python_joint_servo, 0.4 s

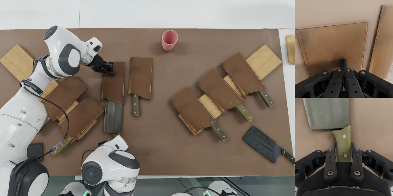R joints 48 24 15 -107 -16 130 80, 309 153 23, 12 -1 -99, -11 -99 0, 34. L joints -7 42 -10 -78 -24 111 3, 671 179 24, -20 -45 -87, -1 -88 47, 0. Camera 436 -8 860, 12 0 -99, -1 -100 0
right.servo_j([0.833, 0.415, 0.261, -1.861, -0.279, 2.276, 1.395])
right.gripper.move(0.034)
left.servo_j([-0.124, 0.725, -0.179, -1.360, -0.421, 1.937, 0.044])
left.gripper.move(0.000)

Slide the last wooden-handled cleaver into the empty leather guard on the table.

right.servo_j([0.813, 0.445, 0.256, -1.819, -0.271, 2.267, 1.334])
right.gripper.move(0.000)
left.servo_j([-0.123, 0.723, -0.180, -1.384, -0.429, 1.967, 0.052])
